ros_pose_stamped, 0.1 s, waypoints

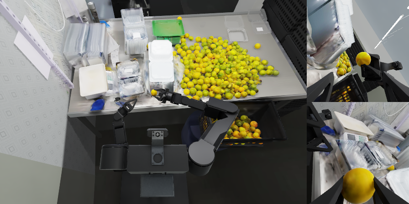R 468 7 403, 40 89 -23, 84 -25 49, 38. L 428 136 371, 62 -73 27, -46 -7 88, 73. Camera -123 24 1403, 46 -1 -89, 0 -100 1
right_pose: {position: {x: 0.4679, y: 0.0066, z: 0.4030}, orientation: {x: -0.525, y: -0.582, z: -0.591, w: 0.190}}
right_gripper: {position: 0.0375}
left_pose: {position: {x: 0.4283, y: 0.1361, z: 0.3707}, orientation: {x: 0.599, y: 0.090, z: 0.420, w: 0.676}}
left_gripper: {position: 0.0726}

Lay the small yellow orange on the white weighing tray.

right_pose: {position: {x: 0.4630, y: 0.0616, z: 0.4080}, orientation: {x: -0.479, y: -0.546, z: -0.647, w: 0.233}}
right_gripper: {position: 0.0326}
left_pose: {position: {x: 0.4303, y: 0.1181, z: 0.3767}, orientation: {x: 0.545, y: 0.103, z: 0.378, w: 0.741}}
left_gripper: {position: 0.0720}
